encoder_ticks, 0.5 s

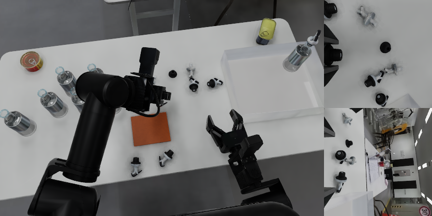R joints 25 -8 7 -96 -10 -15 2, 419 -194 90, 98 14 -10, 13 -99 -9, 76. L joints -37 4 -25 -76 53 80 23, 517 -15 93, 30 -39 -87, -41 -88 25, 34. Camera 161 39 879, 37 -6 -93, -15 -99 0
2333,1952,2133,954,1936,1876,2068,76,1633,2088,1763,1179,2655,2959,2307,34

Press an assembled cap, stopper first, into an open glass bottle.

2319,1875,2198,960,1881,1857,1994,76,1718,2053,2060,1256,3161,2980,2736,0
